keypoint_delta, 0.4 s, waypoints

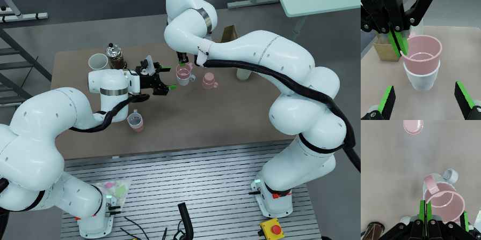R -11 894 647, 2 100 -8, 24 -8 -97, 4. L -49 940 604, 90 35 27, 29 1 -96, 89. Camera 1131, -2 92 40, 100 2 0

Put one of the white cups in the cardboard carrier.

R500500500501500496499500505 L540508514499501505501500496
